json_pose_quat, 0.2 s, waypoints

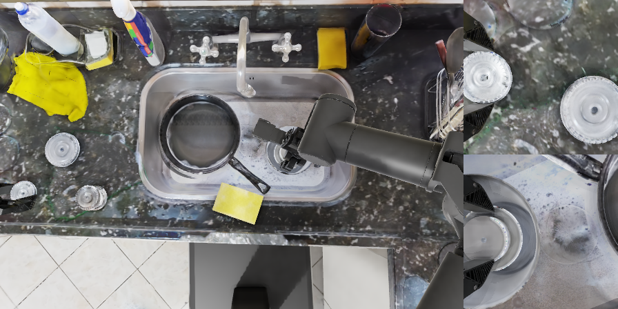R 417 -122 72, 3 6 -100, 91 -41 0, 62. L 291 609 184, 18 -8 -98, -39 -92 0, 68. Camera 291 -3 1017, 13 6 -99, 0 -100 -6
{"right": {"position": [0.417, -0.122, 0.072], "rotation": [0.017, -0.838, -0.545, -0.026], "gripper": 0.062}, "left": {"position": [0.291, 0.609, 0.184], "rotation": [0.020, 0.975, -0.198, 0.095], "gripper": 0.068}}

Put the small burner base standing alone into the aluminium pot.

{"right": {"position": [0.417, -0.123, 0.056], "rotation": [0.017, -0.839, -0.543, -0.026], "gripper": 0.022}, "left": {"position": [0.292, 0.609, 0.185], "rotation": [0.020, 0.975, -0.197, 0.095], "gripper": 0.028}}
